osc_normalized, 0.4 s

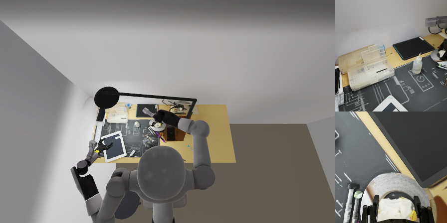R 453 71 25, 14 18 -97, 78 -63 0, 61. L 258 436 174, 75 -31 -58, -40 -92 -2, 69. Camera 79 -25 1312, 35 -2 -94, -2 -100 1

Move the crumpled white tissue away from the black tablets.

[-0.004, 0.002, 0.041, 0.000, 0.001, 0.005, -0.55, 0.000, 0.000, 0.000, 0.000, 0.000, 0.000, -1.00]
